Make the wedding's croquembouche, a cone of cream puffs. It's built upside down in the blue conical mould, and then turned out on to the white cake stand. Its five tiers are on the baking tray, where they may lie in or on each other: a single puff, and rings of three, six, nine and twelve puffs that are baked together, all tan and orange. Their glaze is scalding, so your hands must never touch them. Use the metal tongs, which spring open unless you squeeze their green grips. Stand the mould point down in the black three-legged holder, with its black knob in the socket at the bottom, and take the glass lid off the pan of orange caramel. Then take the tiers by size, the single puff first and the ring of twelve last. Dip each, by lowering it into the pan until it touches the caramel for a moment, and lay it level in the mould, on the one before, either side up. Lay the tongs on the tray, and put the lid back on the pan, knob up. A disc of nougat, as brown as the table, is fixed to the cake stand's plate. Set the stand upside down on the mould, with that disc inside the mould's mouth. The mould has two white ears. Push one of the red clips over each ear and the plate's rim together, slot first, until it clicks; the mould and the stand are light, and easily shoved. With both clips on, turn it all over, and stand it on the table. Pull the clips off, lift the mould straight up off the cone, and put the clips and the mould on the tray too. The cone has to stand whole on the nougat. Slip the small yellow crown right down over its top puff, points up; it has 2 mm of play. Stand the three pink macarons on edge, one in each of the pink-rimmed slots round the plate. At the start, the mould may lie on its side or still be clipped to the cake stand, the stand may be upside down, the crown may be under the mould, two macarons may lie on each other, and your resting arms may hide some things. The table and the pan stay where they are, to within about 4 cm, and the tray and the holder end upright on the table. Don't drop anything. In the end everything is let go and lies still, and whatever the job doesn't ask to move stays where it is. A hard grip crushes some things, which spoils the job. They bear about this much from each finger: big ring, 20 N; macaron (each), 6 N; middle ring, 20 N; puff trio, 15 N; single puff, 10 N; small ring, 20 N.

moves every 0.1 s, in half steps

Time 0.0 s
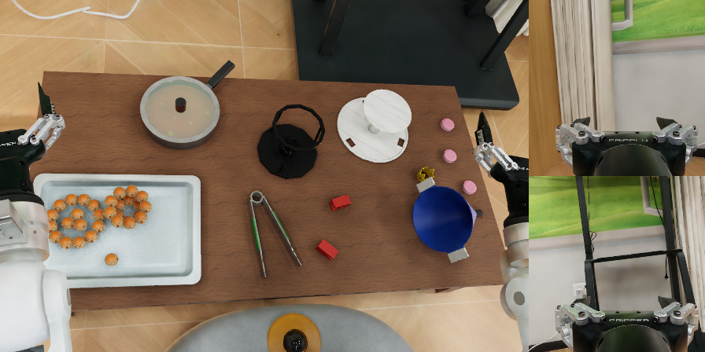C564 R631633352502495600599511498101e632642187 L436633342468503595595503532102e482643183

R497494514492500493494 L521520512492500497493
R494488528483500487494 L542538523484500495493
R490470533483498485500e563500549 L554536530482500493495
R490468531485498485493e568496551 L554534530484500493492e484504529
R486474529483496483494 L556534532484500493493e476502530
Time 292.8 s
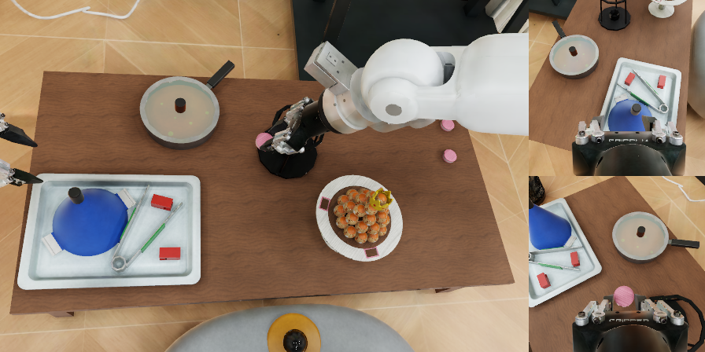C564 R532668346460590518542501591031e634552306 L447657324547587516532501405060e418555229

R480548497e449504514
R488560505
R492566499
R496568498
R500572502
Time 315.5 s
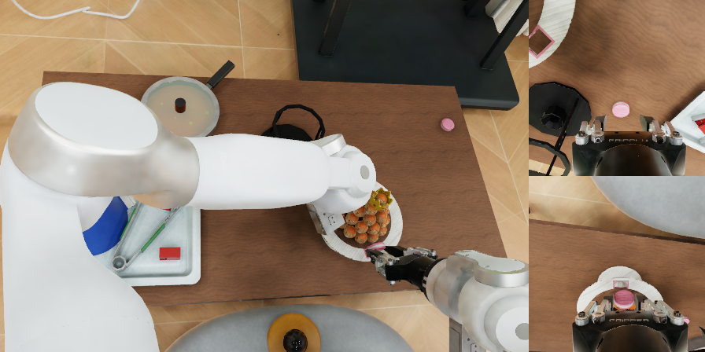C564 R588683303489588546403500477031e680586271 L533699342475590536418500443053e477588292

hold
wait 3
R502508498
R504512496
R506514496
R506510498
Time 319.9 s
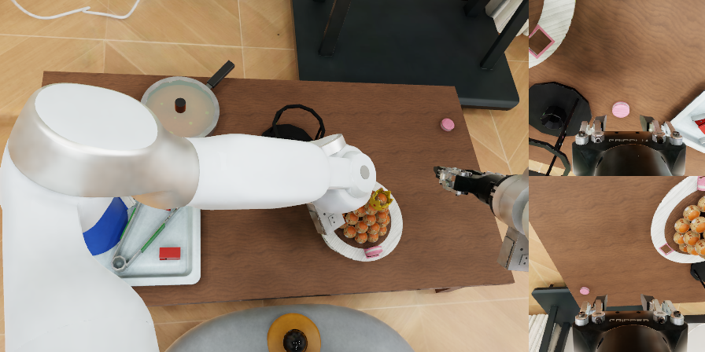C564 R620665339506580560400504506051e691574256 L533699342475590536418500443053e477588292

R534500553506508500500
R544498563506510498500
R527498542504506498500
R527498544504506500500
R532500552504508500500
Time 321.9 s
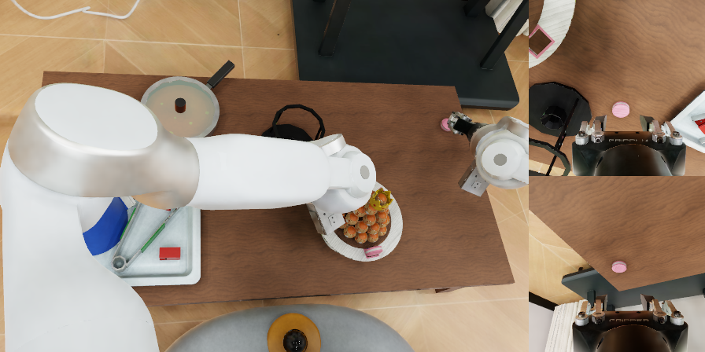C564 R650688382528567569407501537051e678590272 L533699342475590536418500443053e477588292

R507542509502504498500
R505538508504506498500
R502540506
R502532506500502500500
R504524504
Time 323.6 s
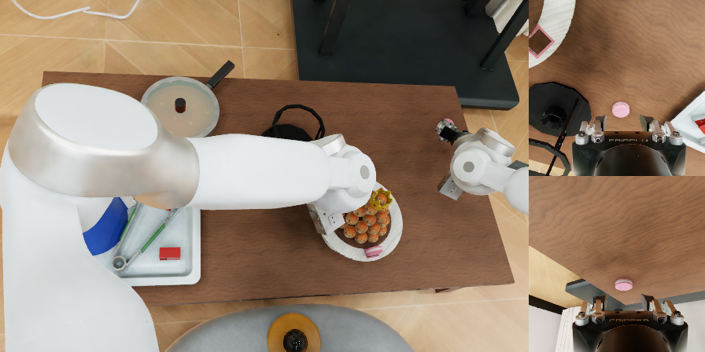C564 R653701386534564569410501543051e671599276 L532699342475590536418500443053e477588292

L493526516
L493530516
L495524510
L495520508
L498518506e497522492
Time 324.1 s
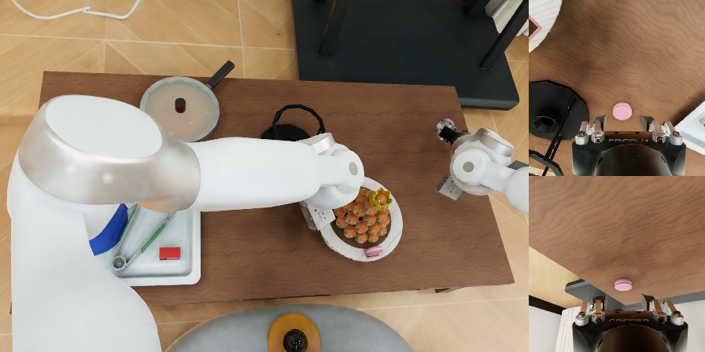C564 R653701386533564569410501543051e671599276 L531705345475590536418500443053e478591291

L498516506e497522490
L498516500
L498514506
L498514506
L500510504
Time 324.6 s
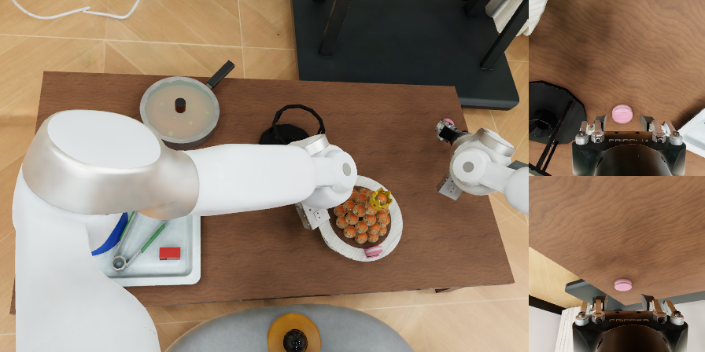C564 R653701386533564569410501543051e671599276 L529708347474590536418499443053e478595290

L502504500500502498495
L504500500500502498495
L502500498500500500495
L504500500500500500495
L504500500500500500495
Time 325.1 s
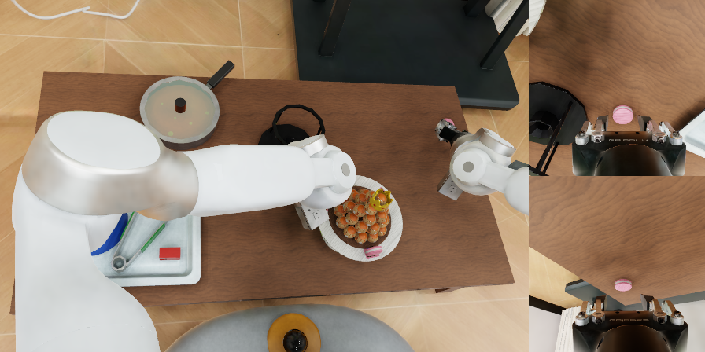C564 R653701386533564569410501543051e671599276 L530708347475590536418500443046e478595290

L502500500500500500495
L502500500500500500495
L500500500500500500495
L500500500500500500495
L500500500500500500495
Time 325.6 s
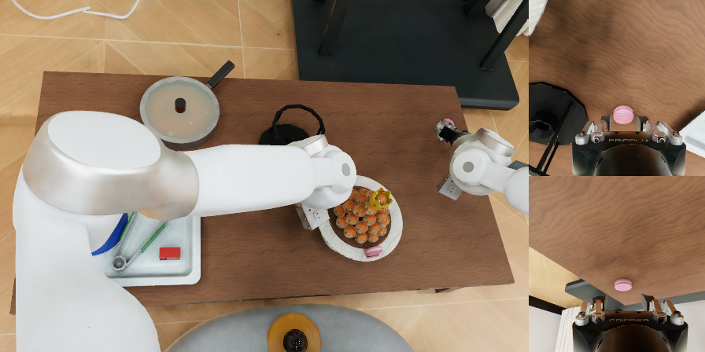C564 R653701386533564569410501543051e671599276 L530708347475590536418500443038e478595290

L500500500500500500495
L500500500500500500495
L500500500500500500495
hold
hold
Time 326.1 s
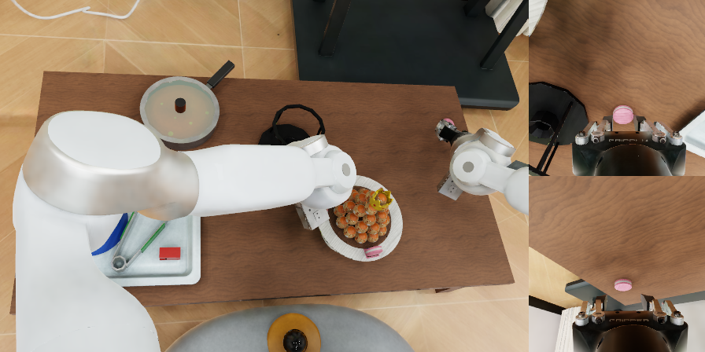C564 R653701386533564569410501543051e671599276 L530708347475590536418500443032e477594290

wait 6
L502468498498500498500
L502436498498498496500
L512428503493496487500
L518442497487492479500
L518454497484490475500
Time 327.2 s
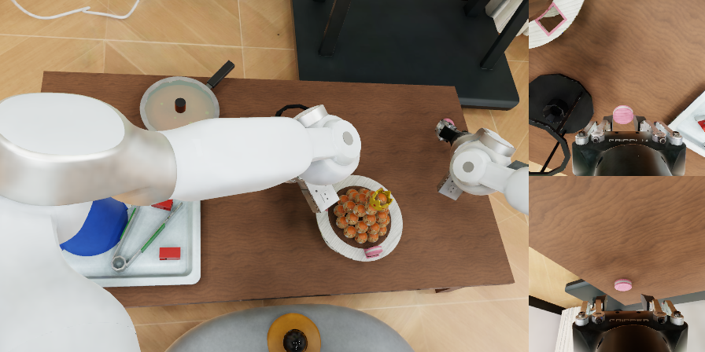C564 R653701386533564569410501543051e671599276 L532697344484595527420503440032e471589289

L518458495482490473500
L520460497482488471500
L520460497482486471500
L520462497480486470500
L520466495480488470500
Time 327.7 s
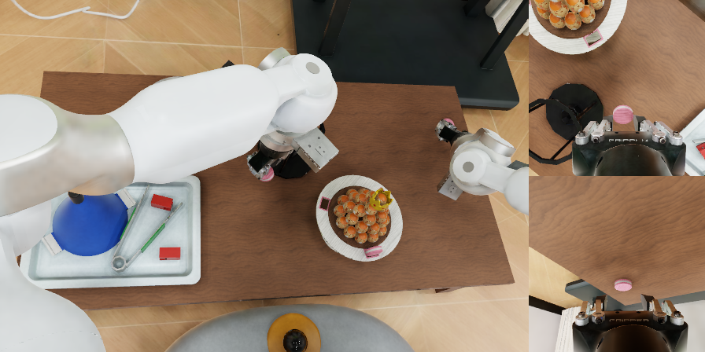C564 R653701386533564569410501543051e671599276 L539687341508599507429511430032e462588285

L518468495480488470500e475494488
L517470493480486470500e479494488
L514470499480486472500
L518472497480488470500
L519478491480488470500
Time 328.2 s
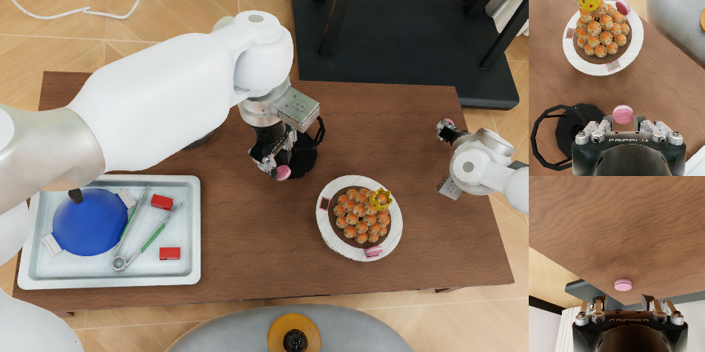C564 R653701386533564569410501543051e671599276 L545680338536593490441514421032e458589282

L517482489478486472500
L521486489478486472500
L523488492478486470500
L521494487478486470500e497518490
L521498487478486472500e501518490
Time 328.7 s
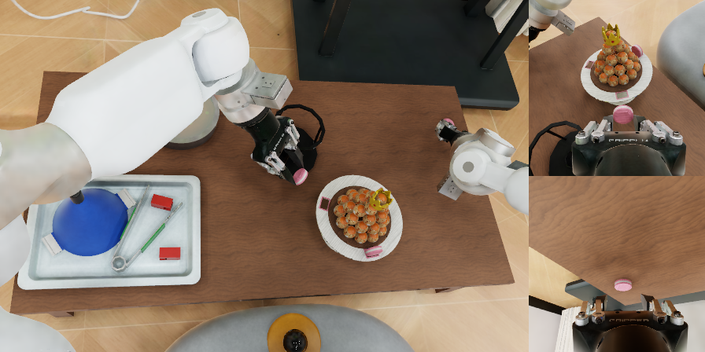C564 R653701386533564569410501543051e671599276 L552675334561576478454512412032e457595279

L521508485480488474500
L527512484478488472500
L531514482478488472500
L531514484478488472500
L529516482480490474500
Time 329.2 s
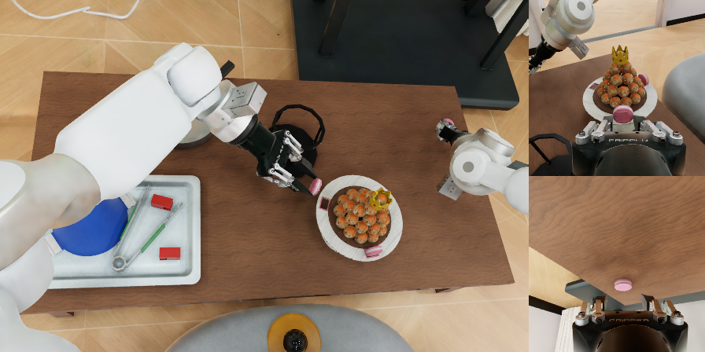C564 R653701386533564569410501543051e671599276 L560677330580553473466504406032e460604276

L527520486485490481500
L519516489491494487500e512514497
L517512493494498494500e510502505
L510516497
L512510499
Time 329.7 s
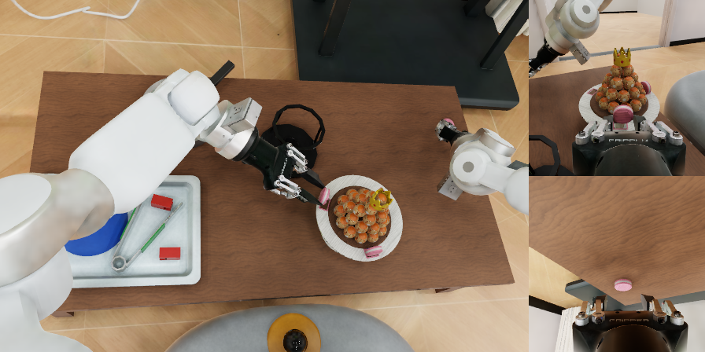C564 R653701386533564569410501543051e671599276 L565680328585544473469501405032e464609276

L510510499500498498500
L510512495
L510512495
L510508497
L506506496
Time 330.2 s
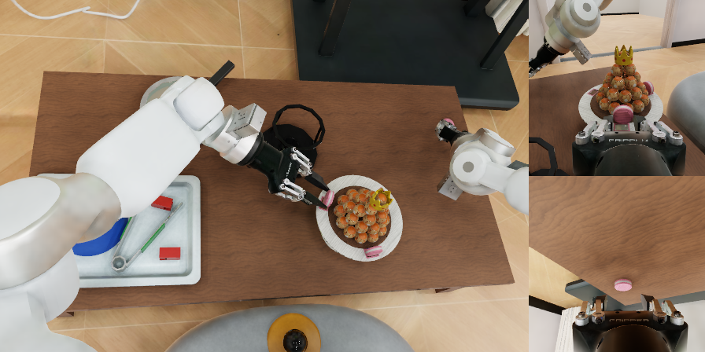C564 R653701386533564569410501543051e671599276 L567682327586543474470501405032e465610275

L500504498e502492506
Le500492506
hold
hold
hold
hold
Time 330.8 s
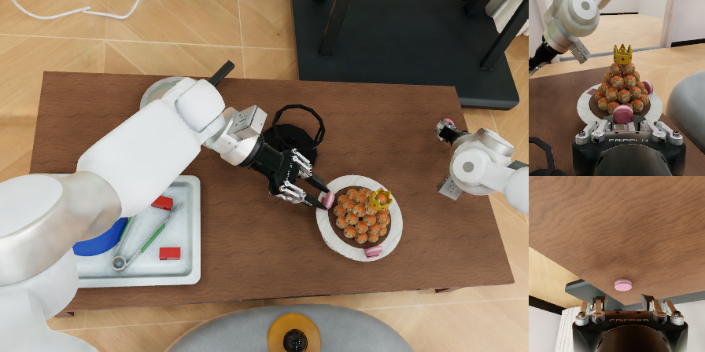C564 R653701386533564569410501543051e671599276 L568683327586544473470501405032e465609276

hold
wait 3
L502506502
L502512504
L504514504498498502500
L504516500
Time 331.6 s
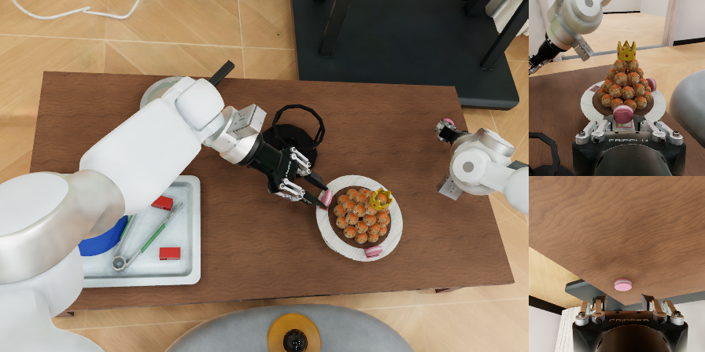C564 R653701386533564569410501543051e671599276 L567684329586544474471501404032e466610277

L502518496
L502516494
L502510494
L502506494
L500504494
L500504496
L502504496
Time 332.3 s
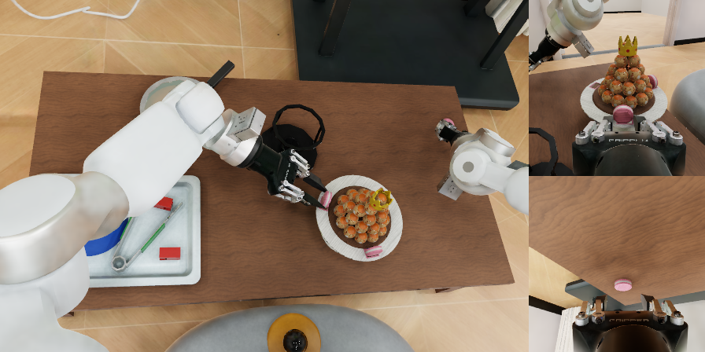C564 R653701386533564569410501543051e671599276 L568686329586544474471500404032e468610277

L500504496
L500502496
hold
hold
hold
hold
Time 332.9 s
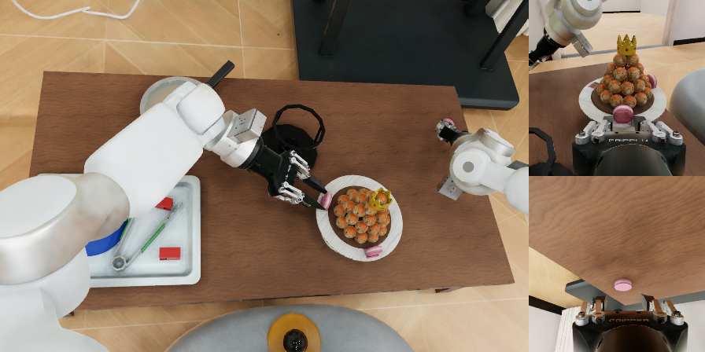C564 R653701386533564569410501543051e671599276 L568687328586544474471500404032e468611277

L500500500500500500513
L500500500500500500513
L500500500500500500510
hold
hold
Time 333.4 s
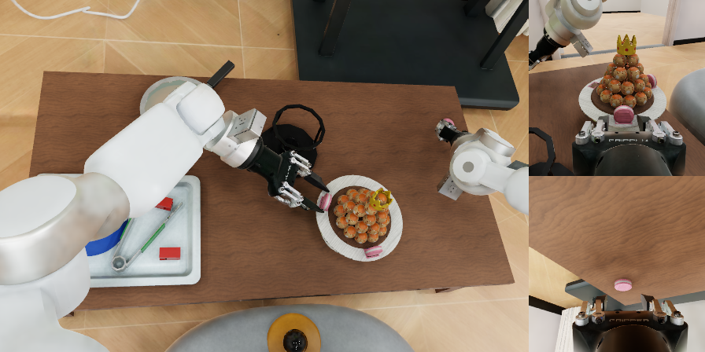C564 R653701386533564569410501543051e670600276 L568687328586544474471500404045e467610276

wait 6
R507518515 L475482506
R514534527 L451466510502500500500
R515528519 L461470517
R515520515 L460478503506498502500
R513518519 L447484486510498505500
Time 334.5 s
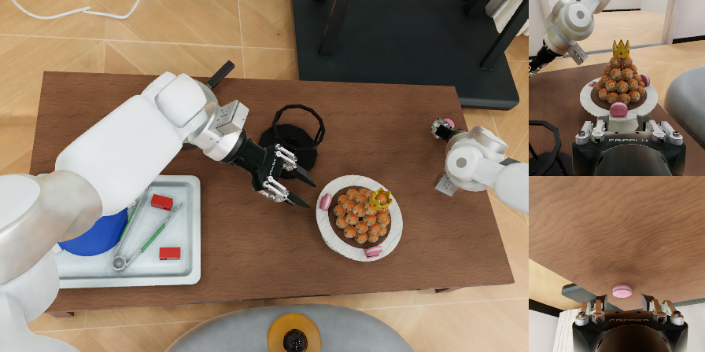C564 R654707391533564569409501542051e667603278 L558682328585546476472502404045e459607274

R515520521 L429488485510496507500
R513512511500500500495 L433488481510498505505
R508504503500500500495 L437488477512498505505
R506500500500500500495 L433488479512496505500
R506500500500502500495 L459490485506498502500
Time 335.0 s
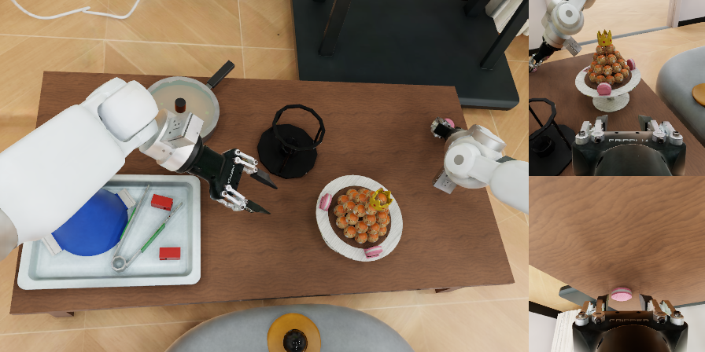C564 R655709393532564569409500542046e665604279 L540681324583553483475509404049e443601263

R506500498500502500495 L461492485506500504511
R506500498500500500495 L447492480510498505511
R504500500500500500495 L429492481512496507508
R504500500500500500495 L457494485506498504500
R502500500500500500495 L463492485506498502500
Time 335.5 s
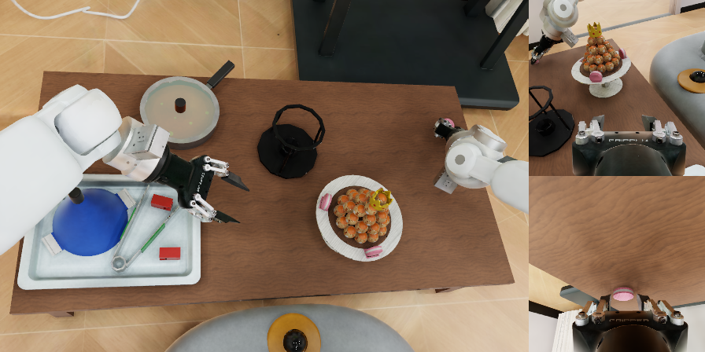C564 R656709393533564569409500542038e665604279 L527679320581557489477514404060e433596254

R502500500500500500495 L447492482510498505500
R502500500500500500495 L427494479512496507500
R500500500500500500495 L457492487508498503500
R500500500500500500495 L461492485506498502500
L447492484510498505500
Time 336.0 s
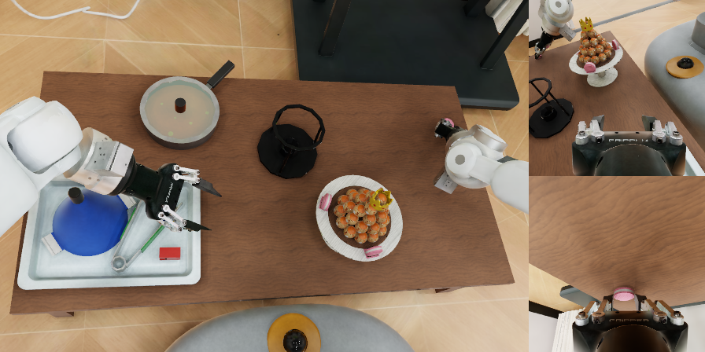C564 R656709393533564569409500542031e665604279 L513678315579562495478520405060e426590244

L433494483510496507500e474484444
L457494487506496502500e483492459
L469492488506498500500
L469494490506498502500
L466494494506498502500
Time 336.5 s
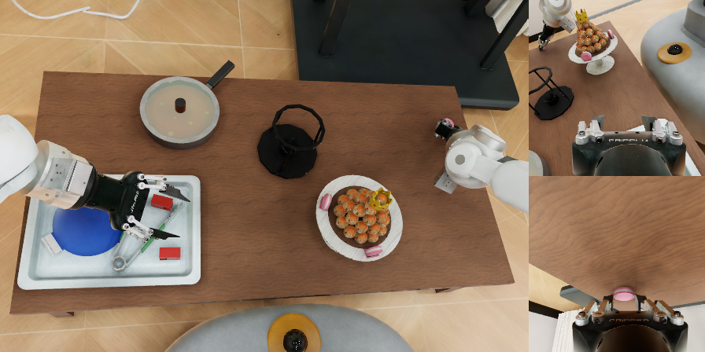C564 R656709393533564569409500542031e665604279 L501677312576565501480525405060e422586234

L476494494
L480496495504498502500
L484498497
L486496497
L488496497502500500500
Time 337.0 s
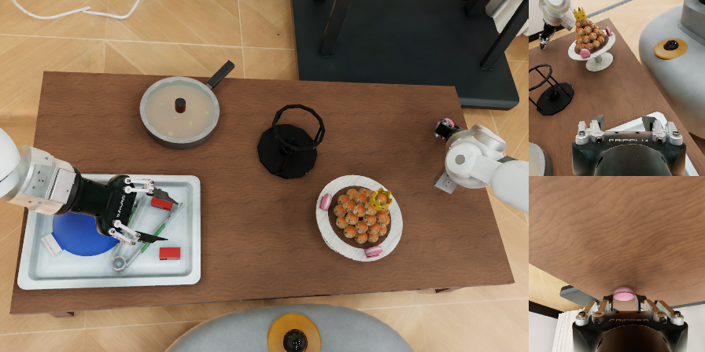C564 R656709393533564569409500542031e665604279 L497677310575566503480527406060e420584231

L484498499504500502500
L486498499
L494496500
L498496500
hold
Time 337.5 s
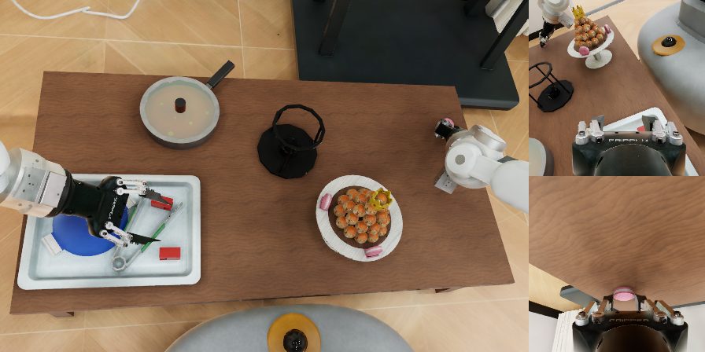C564 R656709393533564569409500542031e665603279 L494677310575566504480528406060e420583230

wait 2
R498468498
R496438496498502502500
R481434489489502509500
R465450479483502515500
R456464471479504518500
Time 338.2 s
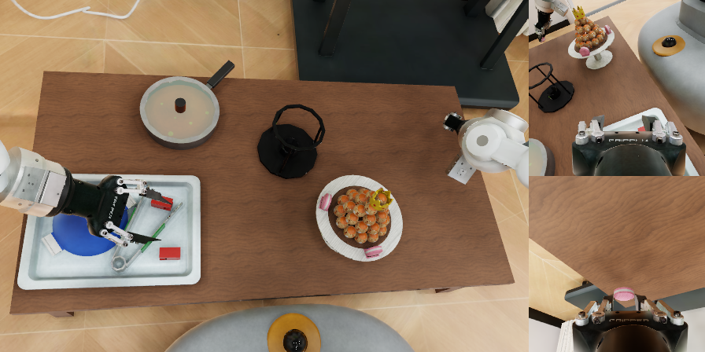C564 R653699387530574560411499545031e671597277 L494676310575566504480528406060e420583230

R452472464474506522500
R450472464474506522500
R452472466474506522500
R452474464472506522500
R454472467474506520500
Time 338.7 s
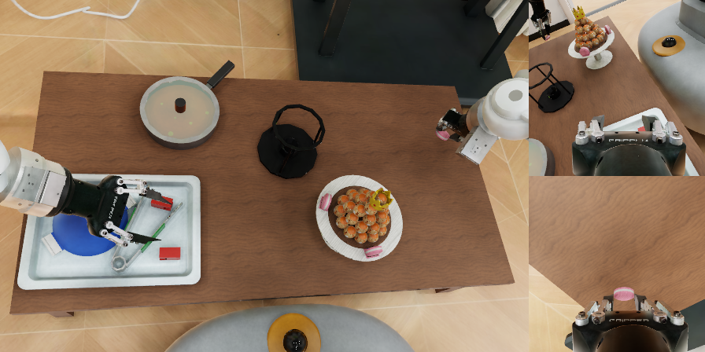C564 R640695376516592536415494552031e673592278 L494676310575566504480528406060e420583230

R456474467474506520500
R456476465472508522500
R456476467472508522500
R454476467474506520500e487506511
R454478465474506520500e485506511
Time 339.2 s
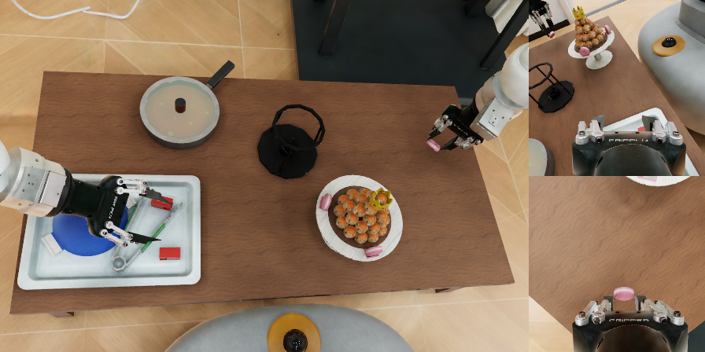C564 R629689364499599510419493559031e671591280 L494676310575566504480528406060e420583230

R451482462472508522500
R454482465472508520500
R456480467472506520500
R456480465472506522500
R456480465472508522500e484484521
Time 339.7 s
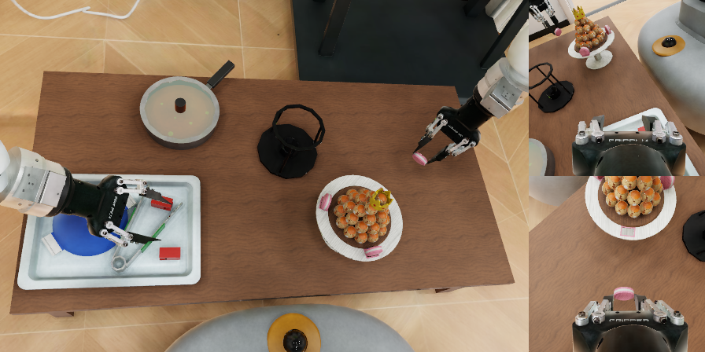C564 R617685352477596484425493566031e667592284 L494676310575566504480528406060e420583230

R457482463472508520500e484480523
R465484461473506516500
R461484461473506518500
R459486463472506520500
R474492478483504513500e487482517
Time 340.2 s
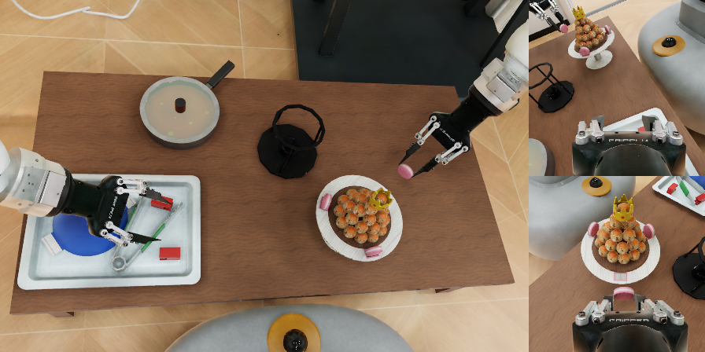C564 R606680342459584464430497571031e663590288 L494676310575566504480528406060e420583230

R485500481488502505500
R480498478487502507500
R478500476487502507500
R489500485492502503500
R493508489
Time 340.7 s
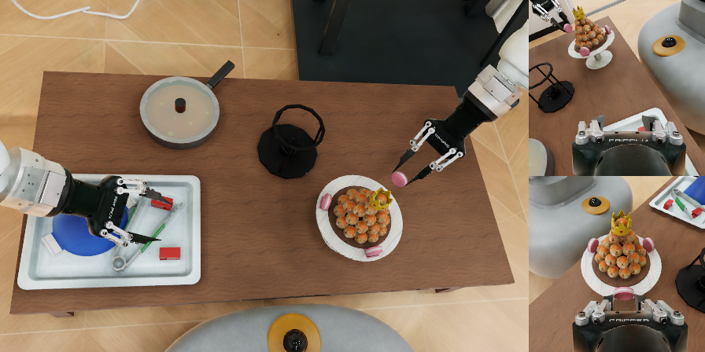C564 R602679338453577458432499574031e661587291 L494676310575566504480528406060e420583230

R491510491
R487510489e495480510
R489510487e493478512
R495510488
R489510489
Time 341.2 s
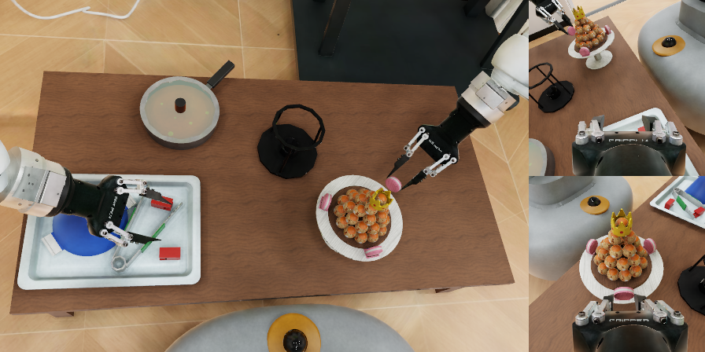C564 R599682336453577458432499574031e661585291 L494676310575566504480528406060e420583230

R489508491498498502500
R495506492
R496504496e496490506
Re498486506
hold
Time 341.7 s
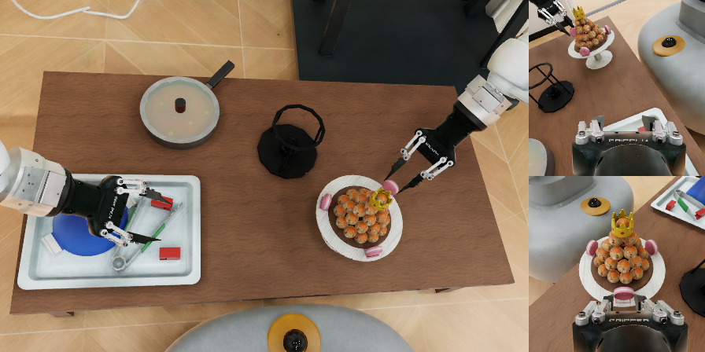C564 R599683335453577456432500573031e660584292 L494676310575566504480528406060e420583230

hold
hold
hold
hold
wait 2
R498506498
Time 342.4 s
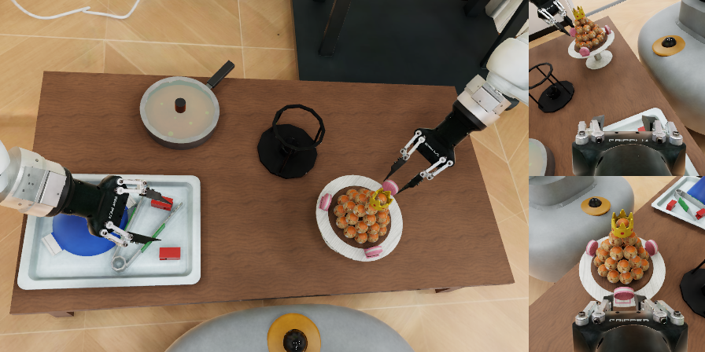C564 R598683335453577456432500573031e660584292 L494676310575566504480528406060e420583230

R498512498502502498500
R498516494
R501514492
R504516494e494496506
R504514498e491492507
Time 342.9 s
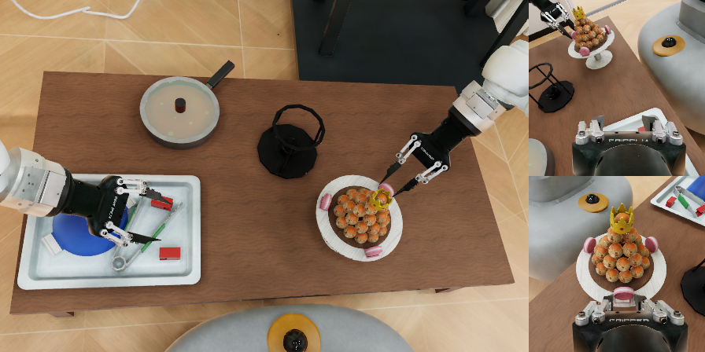C564 R598686334453577458432499574031e660584293 L494676310575566504480528406060e420583230

R504508498
hold
hold
hold
R502500500500500500513
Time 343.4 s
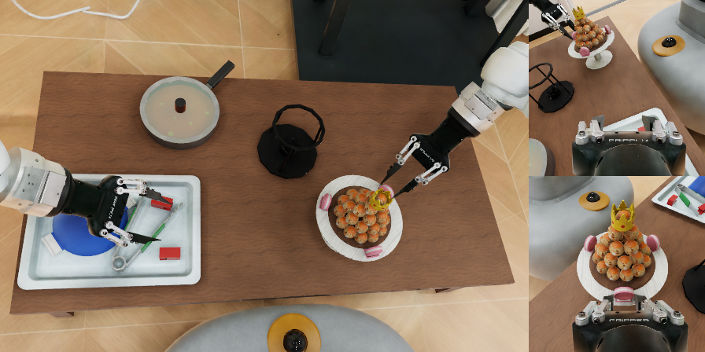C564 R598687334453577457432500574033e659583293 L494676310575566504480528406060e420583230

R502500500500500500513
R500500500500500500509
hold
hold
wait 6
R517480517
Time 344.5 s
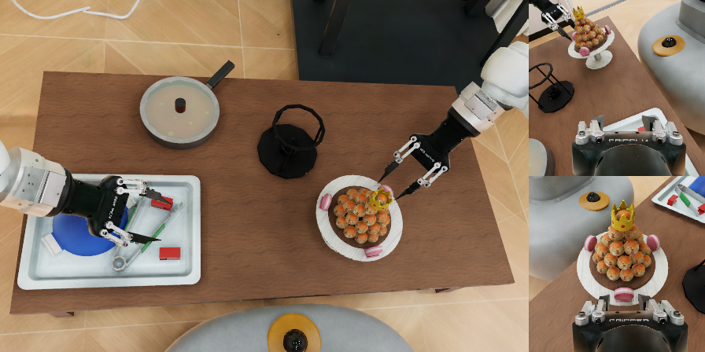C564 R599686334453577457432500573043e660582293 L494676310575566504480528406060e420583230

R534458533
R529428544514506503500
R515410541524512508500
R512394531525512512506
R510392527525510512506
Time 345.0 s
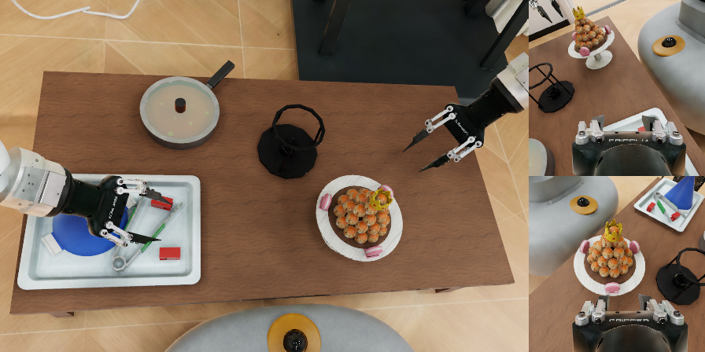C564 R604667343447580472438486577046e670573286 L494676310575566504480528406060e420583230

R506388529527510512515
R506388529527512512512
R506388529527512510508
R506390529527512510500
R506388529529512512500
